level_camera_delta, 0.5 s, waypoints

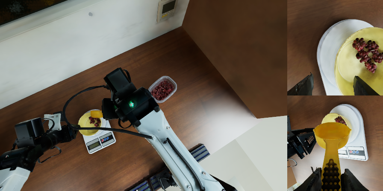R -141 478 76, -62 78 -5, 78 62 12, 18. L -342 623 26, 16 90 41, 96 -24 16, 48. Camera 737, 0 96 29, 100 0 0

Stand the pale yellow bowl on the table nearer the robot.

R484537489538477502482 L508540513497499499499
